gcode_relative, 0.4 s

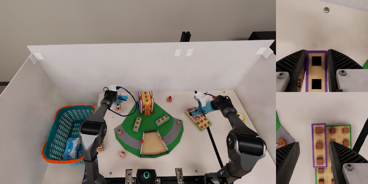R 399 -297 92, 34 21 -91, 45 -89 -4, 48. L 517 219 54, 45 -2 -89, 16 -98 10, 31. Camera -80 70 905, 63 0 -78, -2 -100 -1

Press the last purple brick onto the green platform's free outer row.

T1 G91 G1 X-2.7 Y14.6 Z17.6 A7.4 B3.4 C-5.2 S49.6
T2 G91 G1 X-5.1 Y-13.6 Z39.5 A-8.8 B3.0 C2.7 S0.0
